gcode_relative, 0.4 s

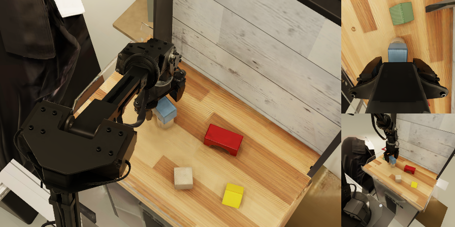R 299 99 52, -1 0 -100, 97 -24 -1, 54. Camera 11 -147 849, 32 25 -91, 62 -79 0

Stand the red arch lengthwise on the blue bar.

G91 G1 X-2.2 Y-2.3 Z23.7 A-0.2 B0.5 C-0.3 S55.6
